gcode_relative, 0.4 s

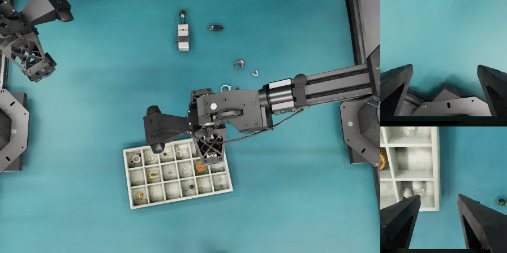R -21 -49 54, -1 -3 -100, 99 13 -1, 34. L 139 314 109, -1 1 -100, -81 -59 0, 63. Camera -152 -8 794, 20 0 -98, -2 -100 0

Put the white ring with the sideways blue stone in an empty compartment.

T1 G91 G1 X43.4 Y-17.2 Z-0.5 A0.2 B0.2 C-1.0 S35.1
T2 G91 G1 X0.0 Y0.0 Z0.0 A0.0 B0.0 C0.0 S63.5
